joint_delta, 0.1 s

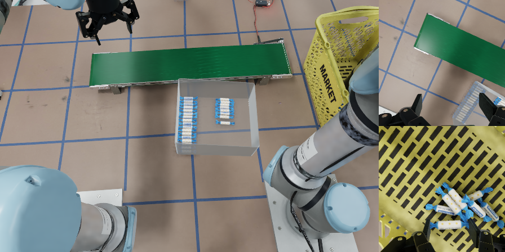R joints 46 -82 131 -139 -90 5, 391 -561 33, 0 1 -100, -76 -66 0, 61. L joints -96 -90 -89 -91 93 -32, 477 199 342, -1 5 -100, 43 -90 -5, 89. Camera -38 20 897, 39 -2 -92, -6 -100 -1

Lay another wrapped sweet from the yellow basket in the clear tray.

R512452438611500512460 L500500500500500500501
